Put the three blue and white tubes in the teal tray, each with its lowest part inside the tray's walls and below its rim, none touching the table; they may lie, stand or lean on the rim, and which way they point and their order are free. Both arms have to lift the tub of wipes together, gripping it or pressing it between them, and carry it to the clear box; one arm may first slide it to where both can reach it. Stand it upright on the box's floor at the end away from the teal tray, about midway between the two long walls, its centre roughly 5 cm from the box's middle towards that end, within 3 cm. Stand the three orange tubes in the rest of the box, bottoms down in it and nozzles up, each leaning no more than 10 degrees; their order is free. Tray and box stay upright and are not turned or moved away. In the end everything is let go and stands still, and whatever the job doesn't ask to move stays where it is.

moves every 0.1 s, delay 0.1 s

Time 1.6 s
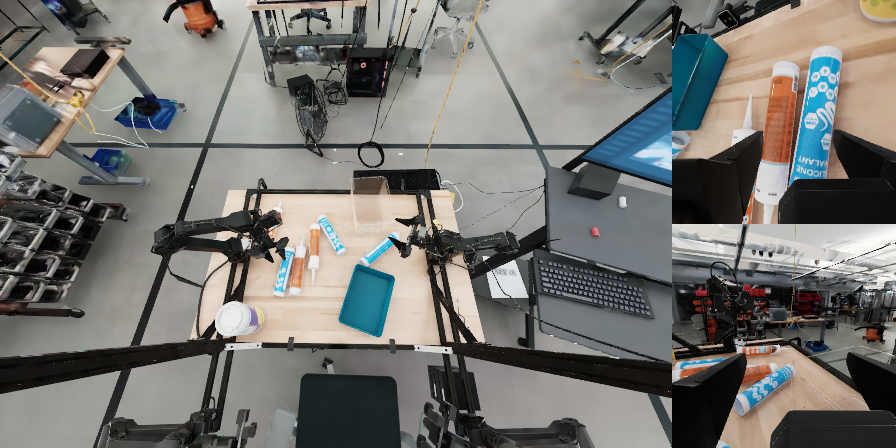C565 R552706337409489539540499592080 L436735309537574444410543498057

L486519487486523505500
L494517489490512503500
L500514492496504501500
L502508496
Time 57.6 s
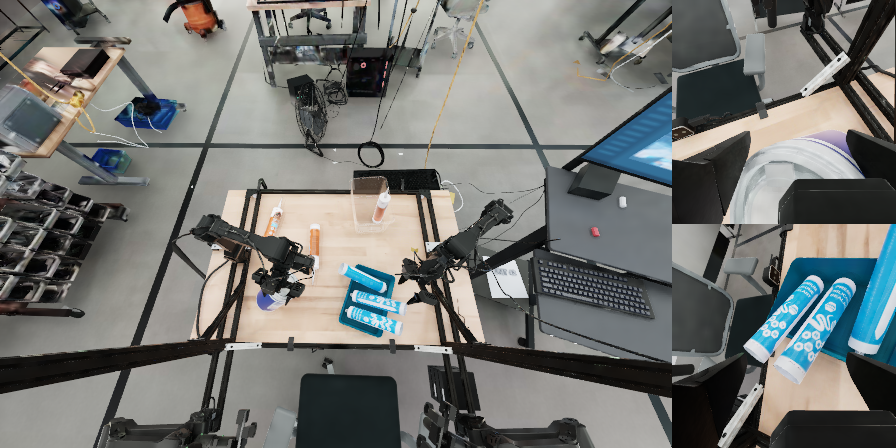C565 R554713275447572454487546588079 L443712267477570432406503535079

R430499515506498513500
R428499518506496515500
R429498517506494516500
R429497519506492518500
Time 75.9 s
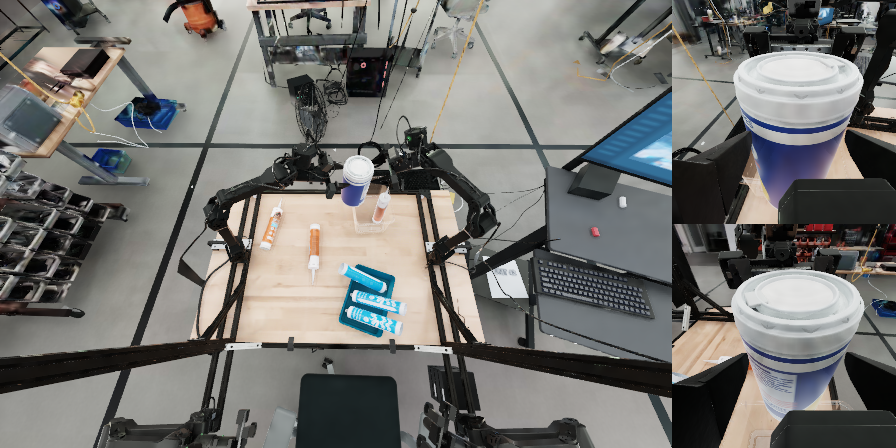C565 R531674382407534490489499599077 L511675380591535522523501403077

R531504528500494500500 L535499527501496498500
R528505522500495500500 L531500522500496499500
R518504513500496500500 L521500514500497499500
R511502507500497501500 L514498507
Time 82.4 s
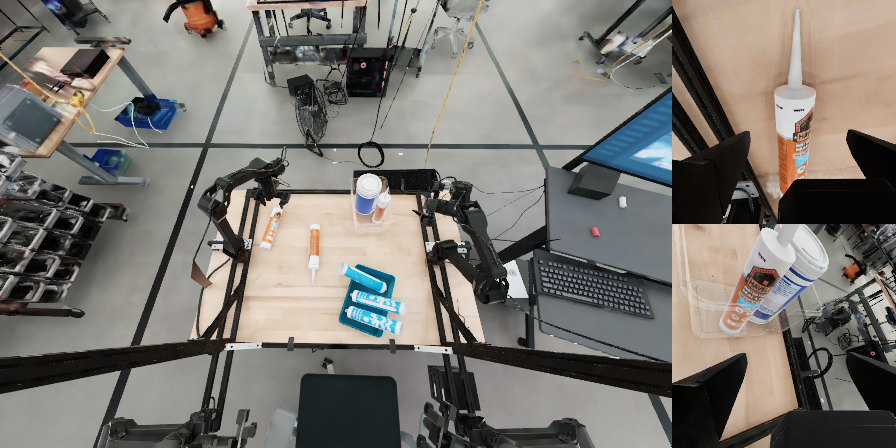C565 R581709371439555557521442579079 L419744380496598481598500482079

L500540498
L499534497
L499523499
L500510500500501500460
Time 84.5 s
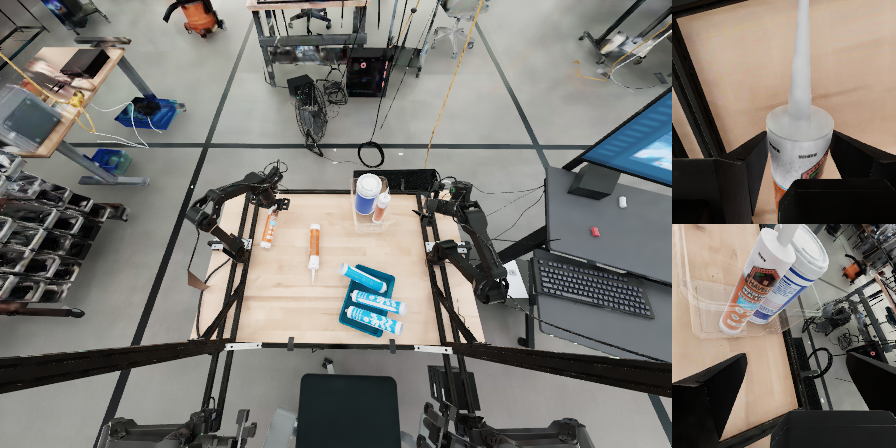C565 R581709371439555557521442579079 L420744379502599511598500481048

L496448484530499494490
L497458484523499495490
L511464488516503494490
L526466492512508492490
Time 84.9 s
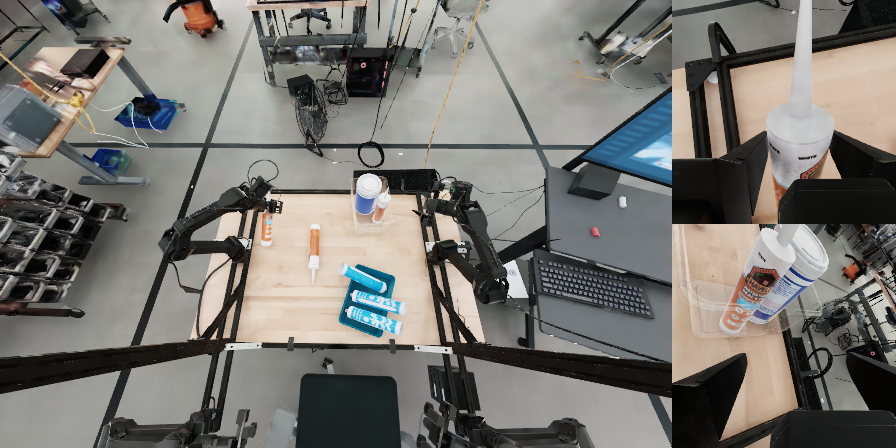C565 R581709371439555557521442579079 L419725374509588547598501481048

L547463497509513489490
L561460498508516488490
L568458498507517488490
L568460497507517489490
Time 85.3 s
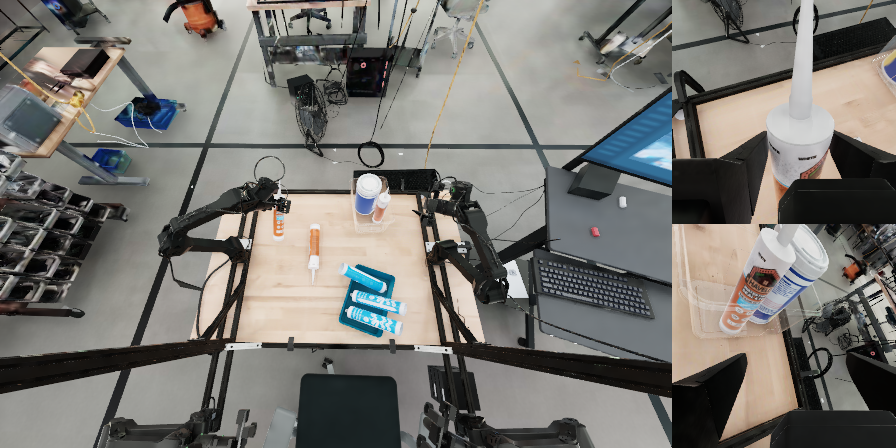C565 R581709371439555557521442579079 L439711372530579554592491463048

L567460496508517490490
L567460495509516490490
L567459493510515490490
L566458493510514490490
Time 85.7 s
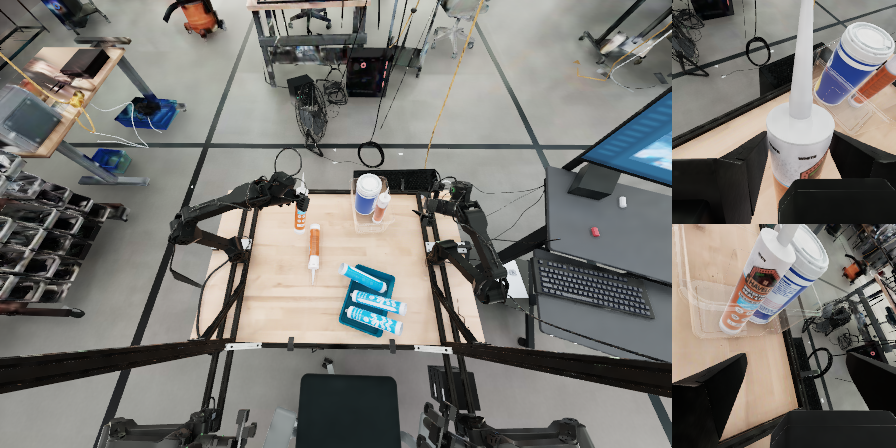C565 R581709371439555557521442579079 L466696371552568552579484441048

L566457492512513489490
L565457491513512489490
L565457490514511488490
L565457489514511488490
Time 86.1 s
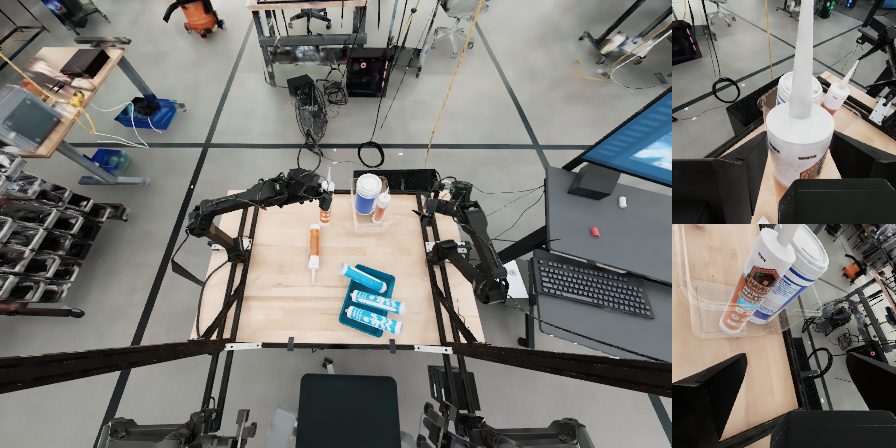C565 R581709371439555557521442579079 L493681368570551550565485425048

L565461489515509488490
L565464488516508488490
L561479489515506490490
L557492490513505492490
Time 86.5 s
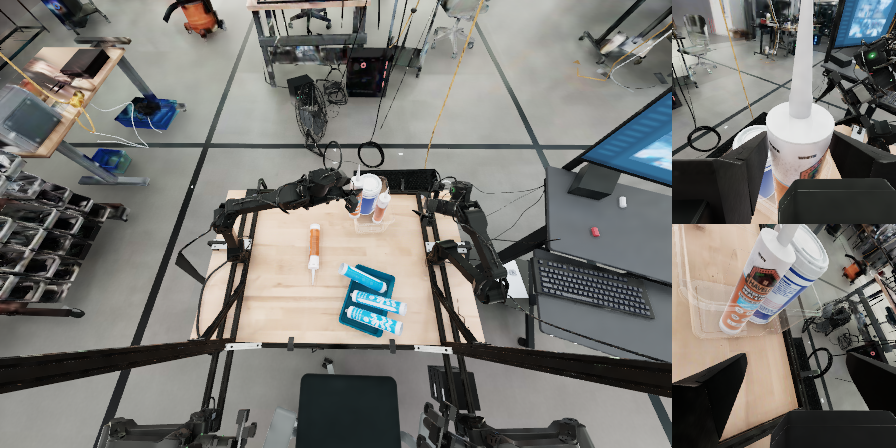C565 R581709371439555557521442579079 L520669363582529548552493415048

L541499494509503495490
L526501496506502497490
L510498498503500498490
L503496499
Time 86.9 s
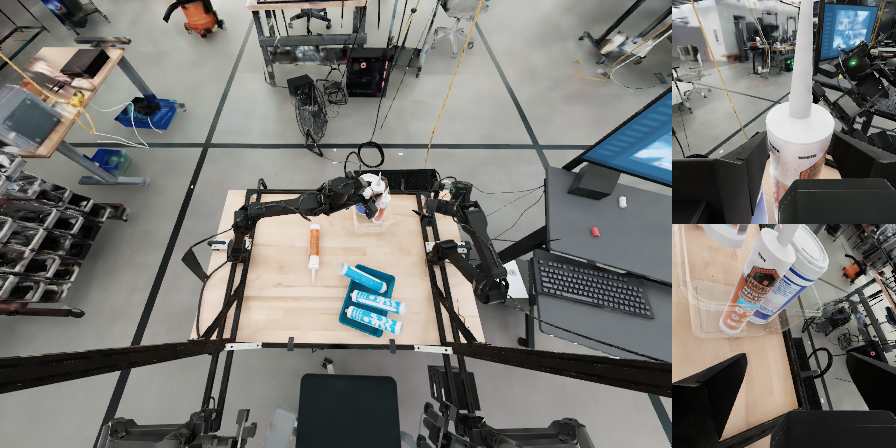C565 R581709371439555557521442579079 L536671361586520547548501412048

L499496500
L499495500
L499495500
L499495500
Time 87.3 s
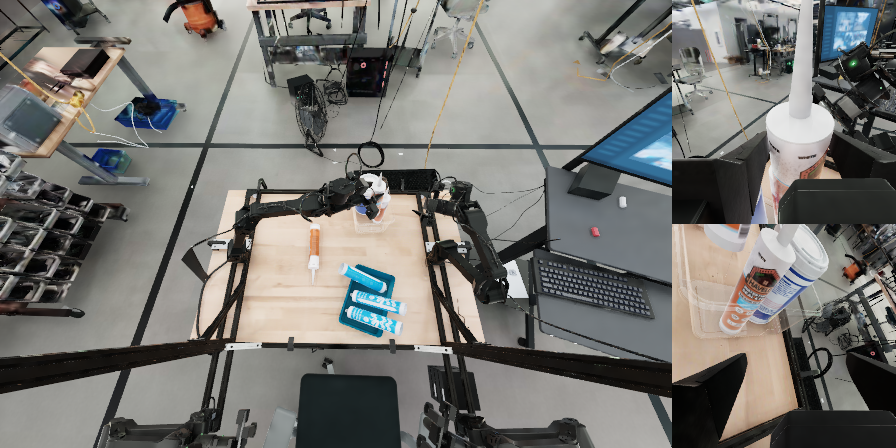C565 R581709371439555557521442579079 L536671361586519548549501413048

L499497500
hold
hold
L500498500
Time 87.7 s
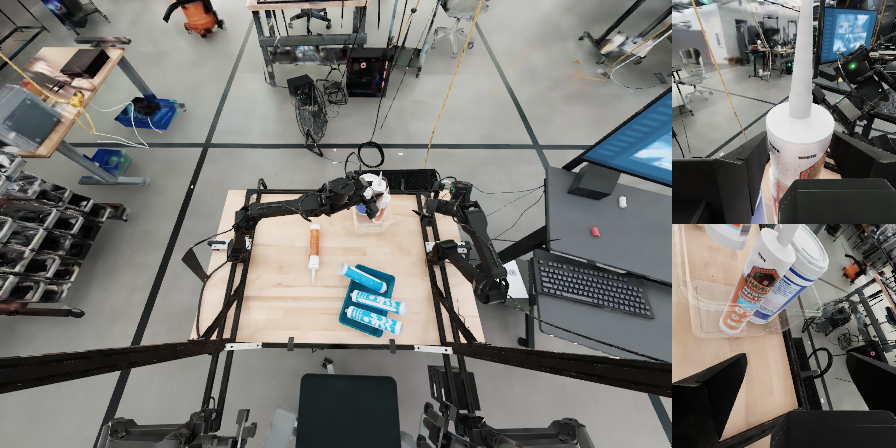C565 R581709371439555557521442579079 L536670361586519548549501413048

hold
hold
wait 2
L504508502499500502490
L508514504498500504490
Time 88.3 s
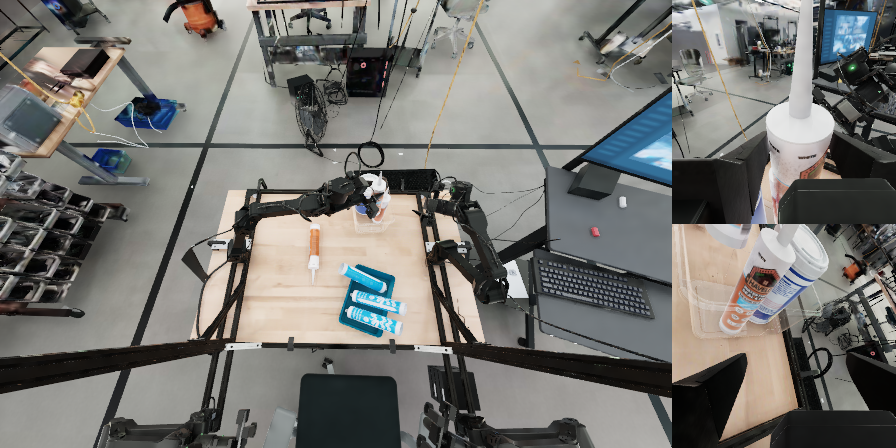C565 R581709371439555557521442579079 L536670361586519548549501413048

L513532506496501506490
L517547509496500507490
L513558506497500505490
L507561501
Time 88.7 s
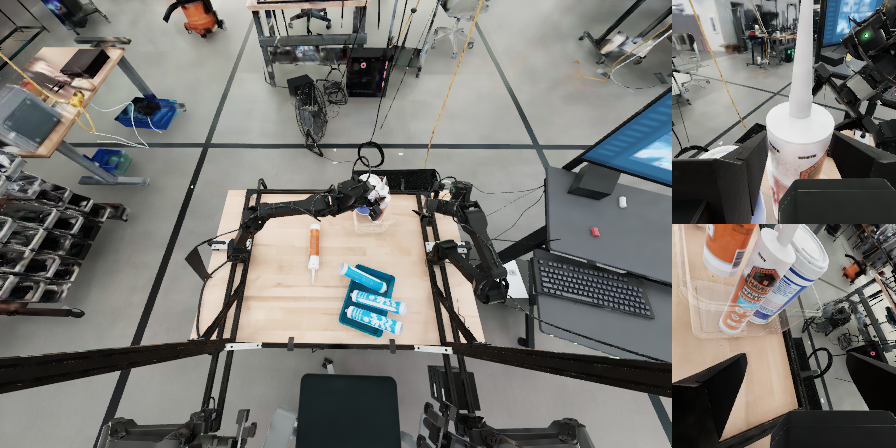C565 R581709371439555557521442579079 L541684364584528547548501412048

L502556500
L502551500
L502540500
L501530499
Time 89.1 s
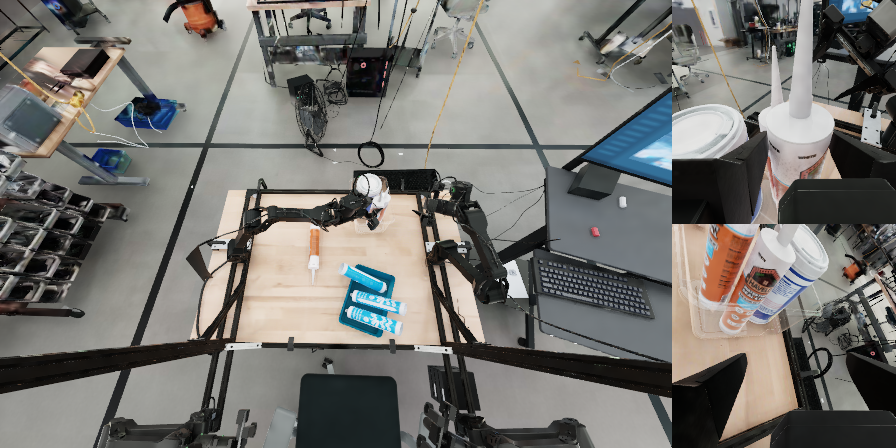C565 R581709371439555557521442579079 L541706364584529547549501413048

L501518499
L500512500
L500507500500500500514
L501503499500501500509
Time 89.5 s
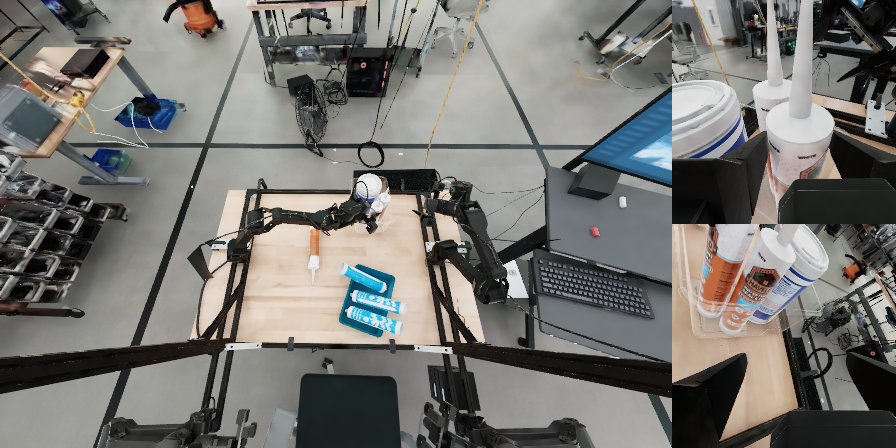C565 R581709371439555557521442579079 L541713364584528547548501413048

L500502500500500500508
L500503499
L500503499
L500503500
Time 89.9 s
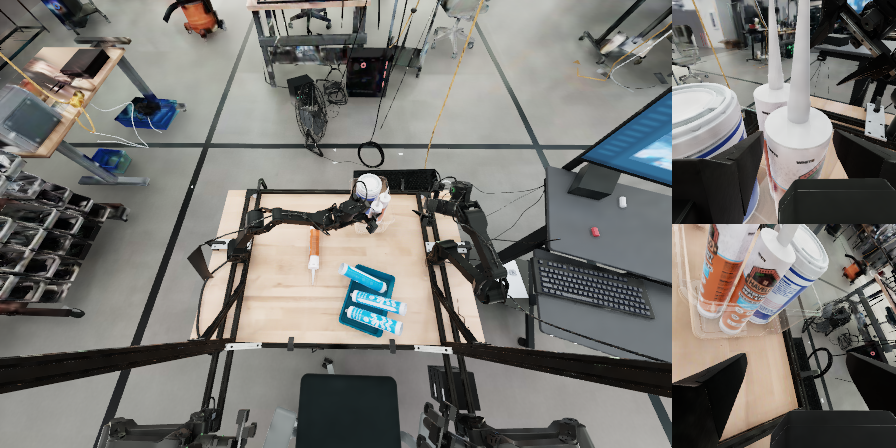C565 R581709371439555557521442579079 L541712364584527547549500413057

L500503500
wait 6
L494500496
L488500493
L474500485499500502500
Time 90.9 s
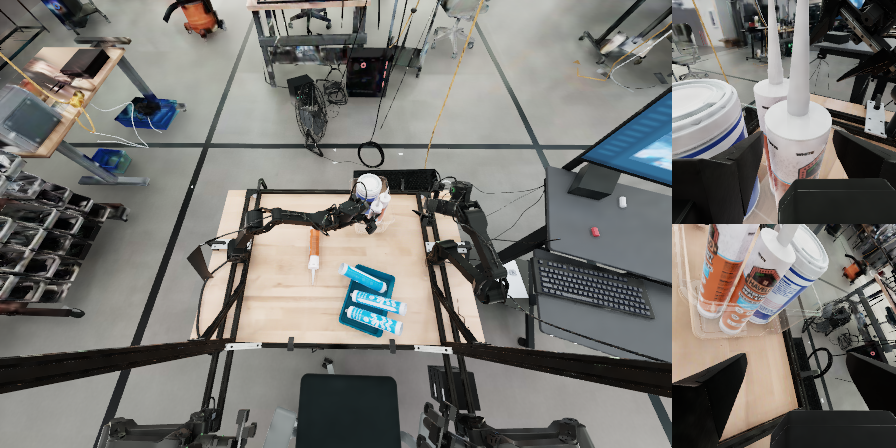C565 R581709371439555557521442579079 L540713363584528547548501413057

L463499479
L458506473507503515500
L458514469516507528500
L459517469521511535512
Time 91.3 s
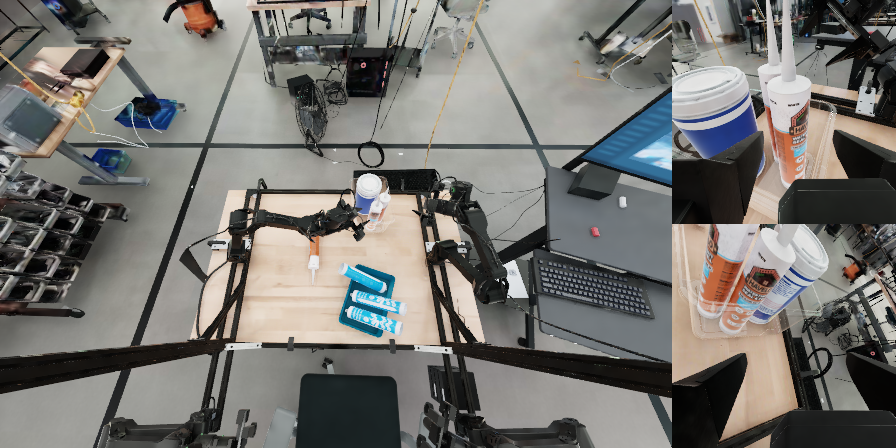C565 R581709371439555557521442579079 L526714354581536546545511412057

L461519470521513535512
L462518471520516534508
L461518473520517534500
L461517473519520534500
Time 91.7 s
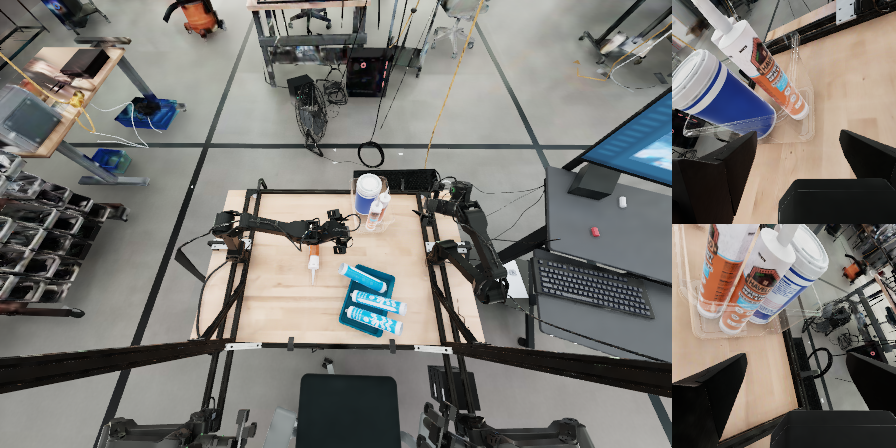C565 R581709371439555557521442579079 L510721342567560544511551415068

L461516473518522533500
L461515472517524532500
L461515473517525531500
L460514474516526531500
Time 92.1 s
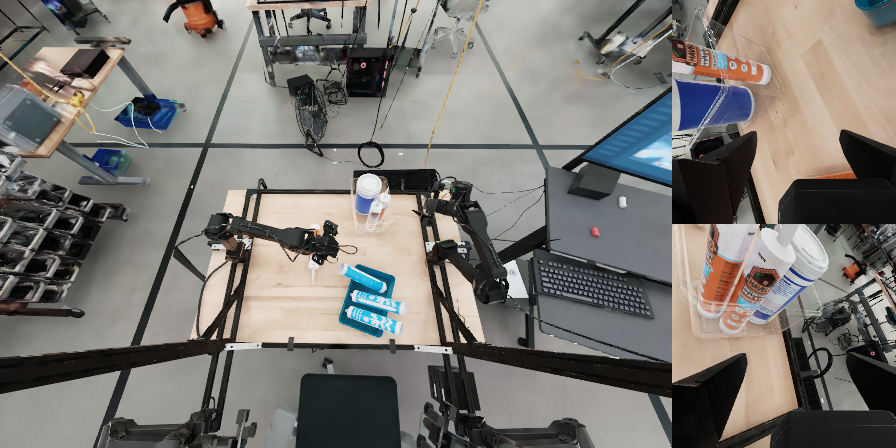C565 R581709371439555557521442579079 L494727331549577542458563434068

L460514475515527531500
L461513475513528531500
L461514476512529530500
L465517479510527528500
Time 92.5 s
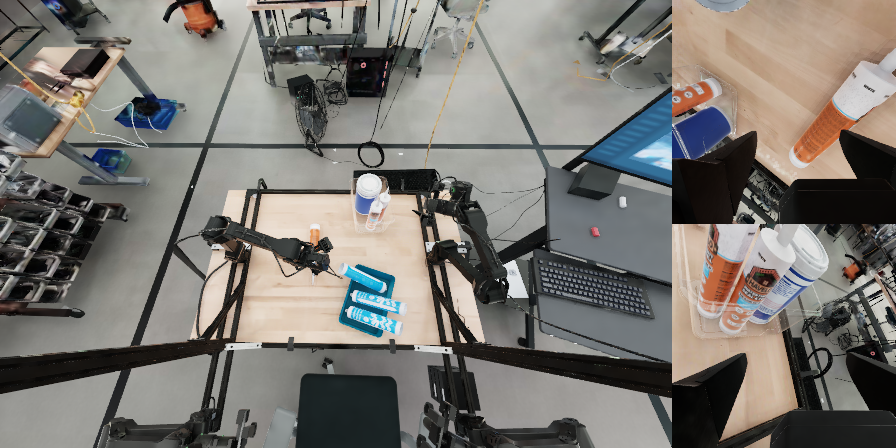C565 R581709371439555557521442579079 L478732320530586542416544470068

L468521482508525526500
L482520491505516516500
L495519499502507507500
L501511502
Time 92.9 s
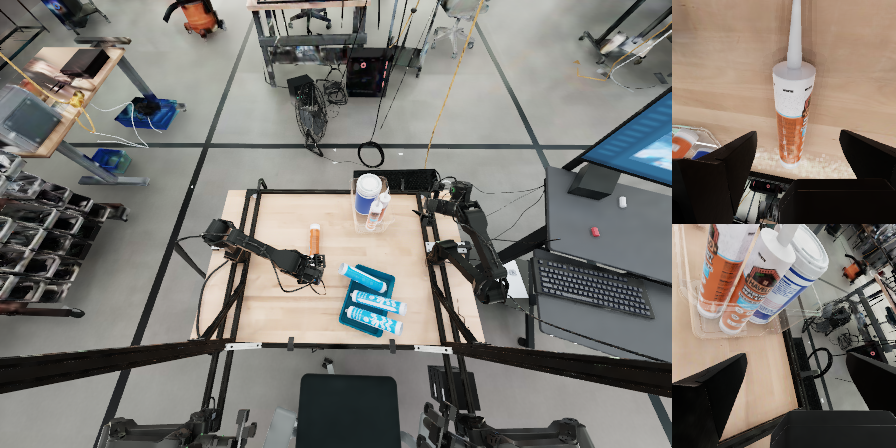C565 R581709371439555557521442579079 L468740315516589543402519499068

L501503501
hold
hold
L502508501
L504517503
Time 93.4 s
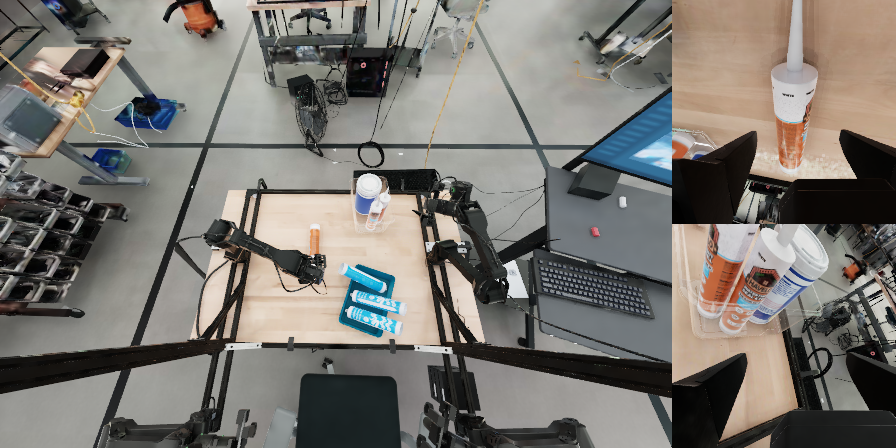C565 R581709371439555557521442579079 L468742315516589543402518499068

L506530506
L508538508
L507532507
L504522505
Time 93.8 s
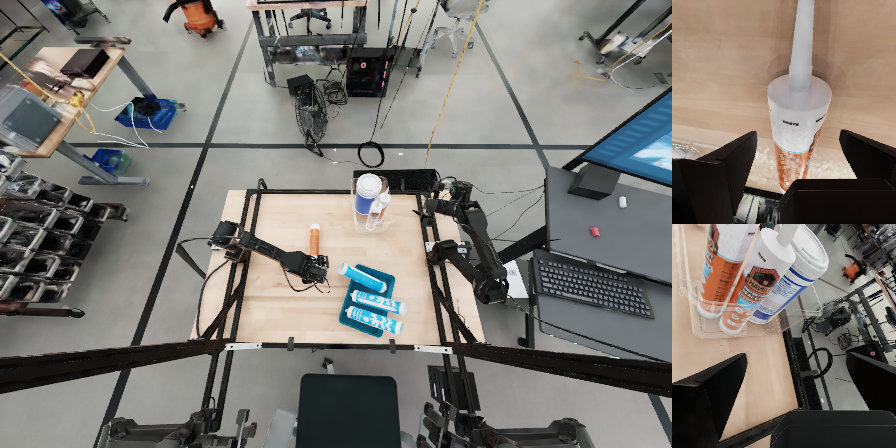C565 R581709371439555557521442579079 L471753318516589543402518499068

L502510502501501499460
L499504501501500500460
L500500500500500500460
L500499500500500500460
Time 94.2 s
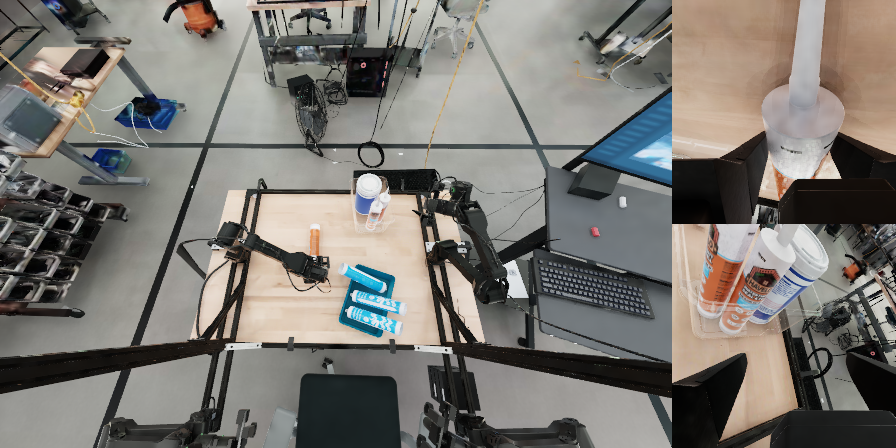C565 R581709371439555557521442579079 L471758318517589543402518500048

L501499500500500500460
L501500500500500500460
hold
hold
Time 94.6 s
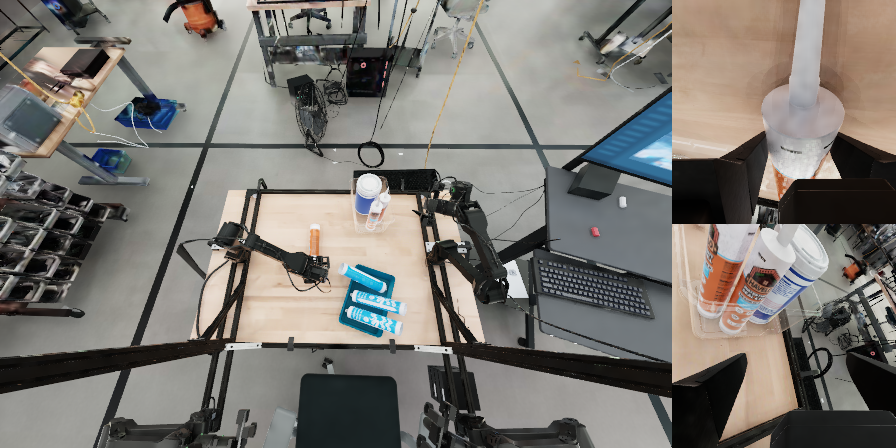C565 R581709371439555557521442579079 L471758318516589543402518500048

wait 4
L500492499495500500490
L500485499491500499490
L500468500479501499490
L500455501470501499490
L500444508463501499490
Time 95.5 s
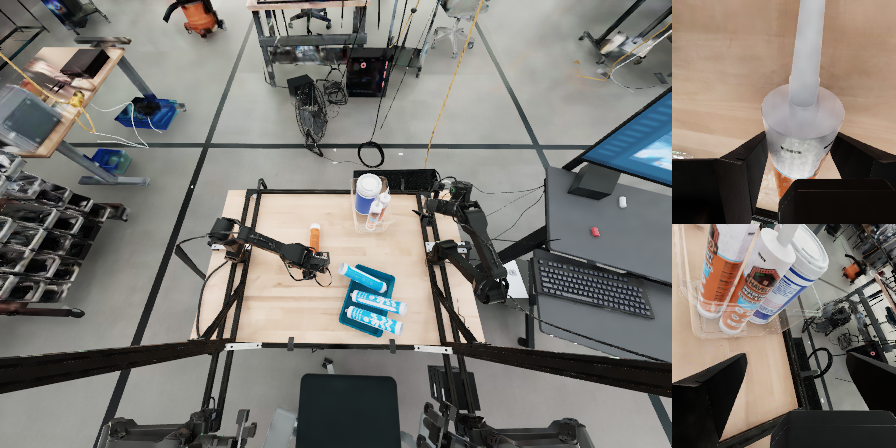C565 R581709371439555557521442579079 L472749318517595525402519496048

L498443513461502500490
L501451515469500498490
L502460514478498498490
L518460519486484493490
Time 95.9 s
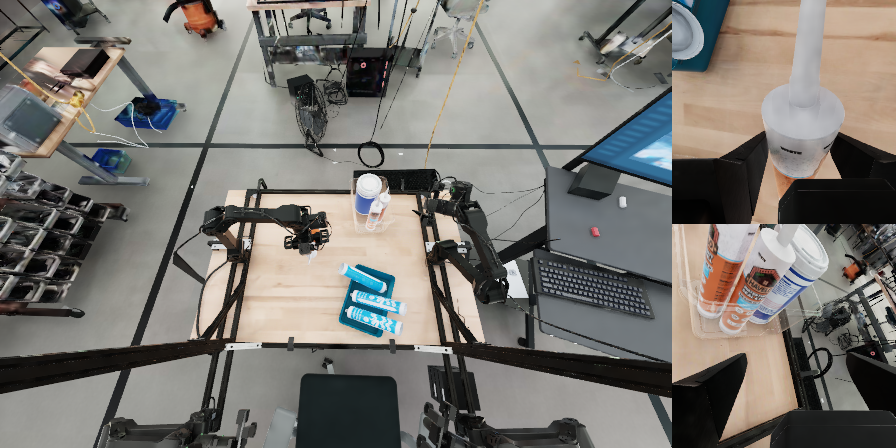C565 R581709371439555557521442579079 L472729323518596478402516487048

L533455525490472488490
L542451528491463485490
L544451531491461484490
L543450533490461483490
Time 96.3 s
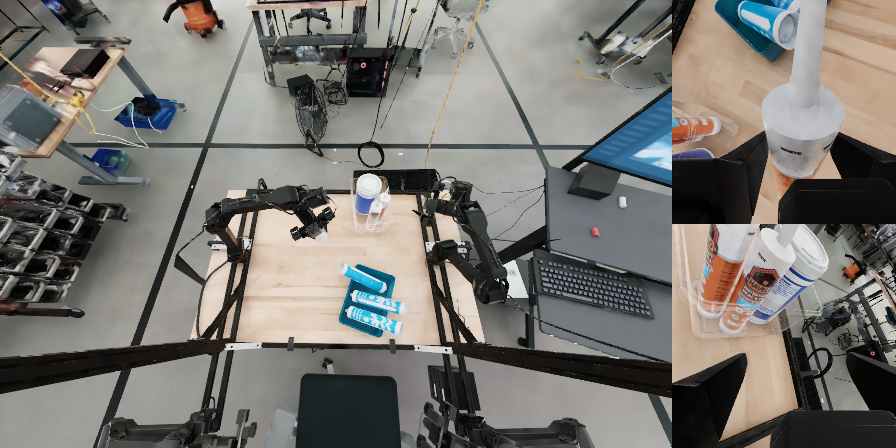C565 R581709371439555557521442579079 L485712333542588478419526448048

L541450534489461482490
L538449535488462481490
L536449536487463480490
L535449538487464478490
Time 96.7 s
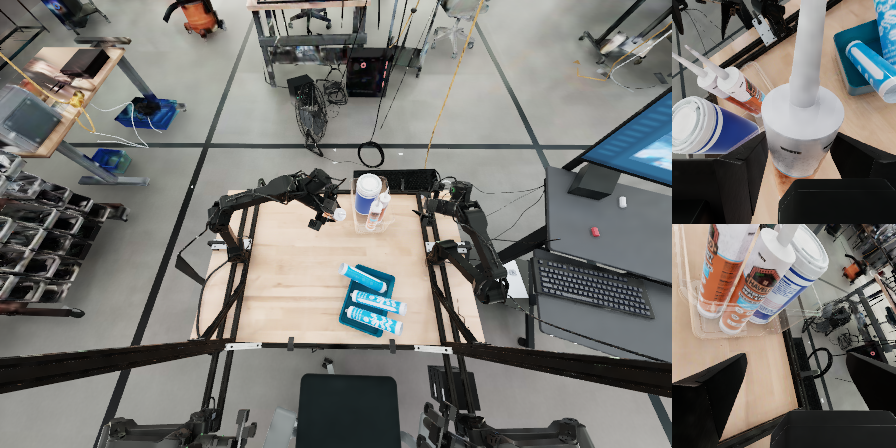C565 R581709371439555557521442579079 L501693347569573498466530411048

L534451539486465477490
L535461538485468477490
L535470537484470477490
L527485527487479483490
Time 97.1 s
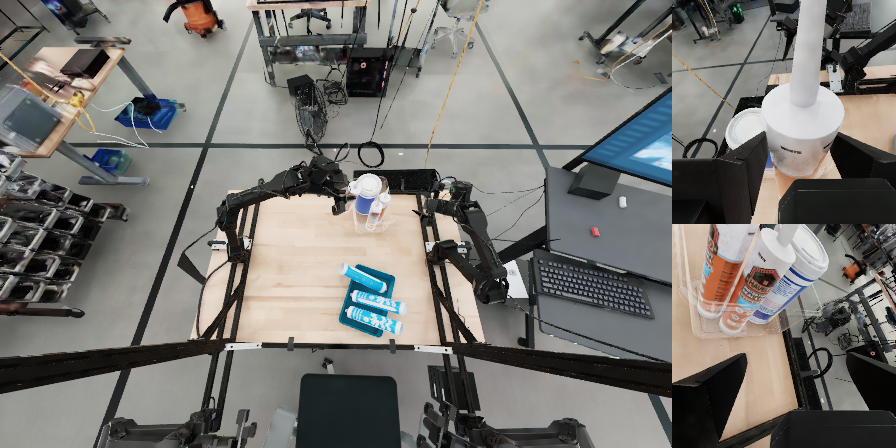C565 R581709371439555557521442579079 L516677363583551524519515403048

L519494518490487488490
L509497508495495494490
L503497503499498498490
L500497500
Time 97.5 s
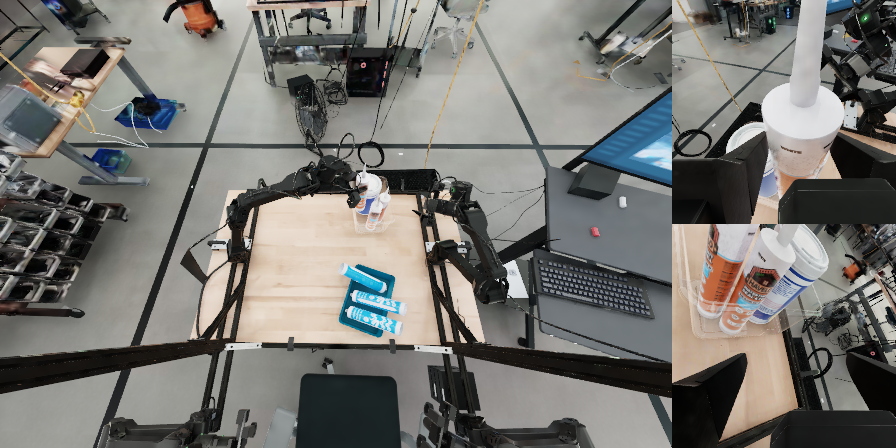C565 R581709371439555557521442579079 L523676369584544533536500407048

L500497500
L500498500
L500498500
L499498499
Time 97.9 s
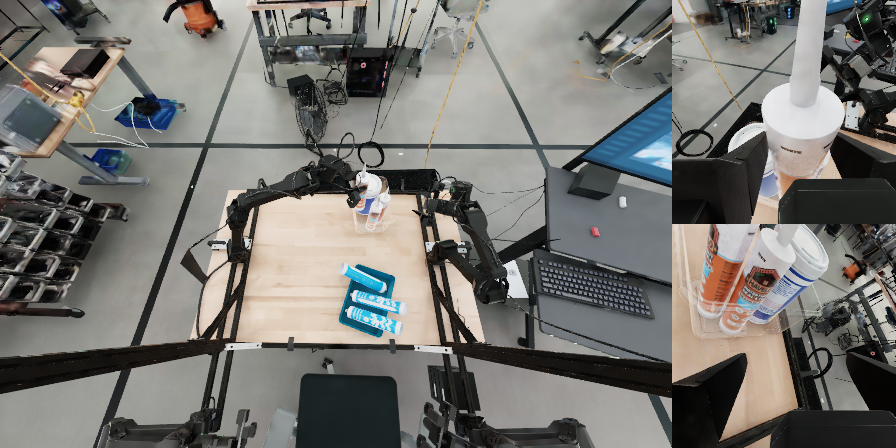C565 R581709371439555557521442579079 L523675369584544533537501407048

hold
hold
hold
hold
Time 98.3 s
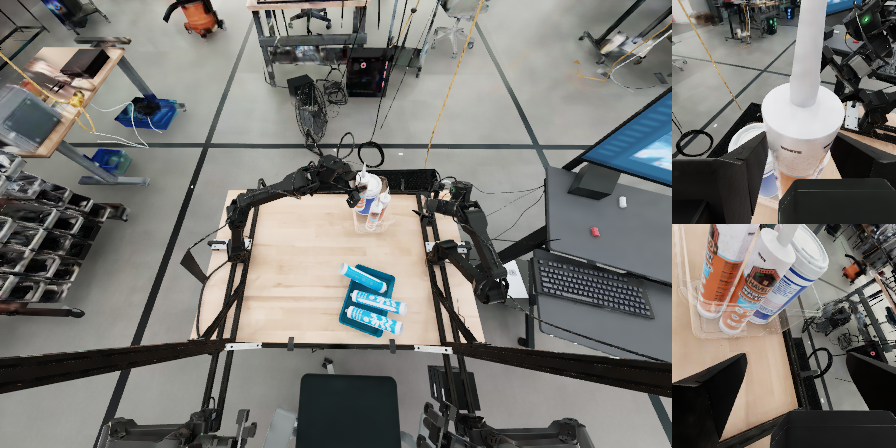C565 R581709371439555557521442579079 L523675369584543533537501407048

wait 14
L505506501
L510515502499500501490
L515532504
L518548505499501502490
L513557502
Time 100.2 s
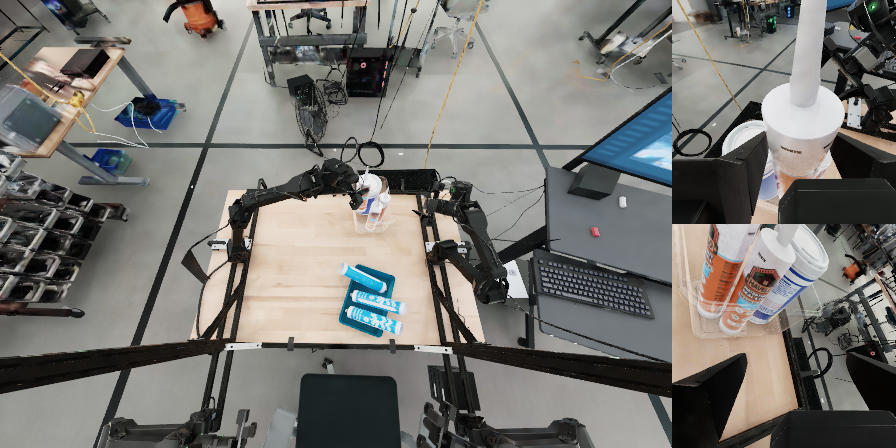C565 R581709371439555557521442579079 L526683370584544533536501407048

L507560501
L502556500
L501551501
L501540501
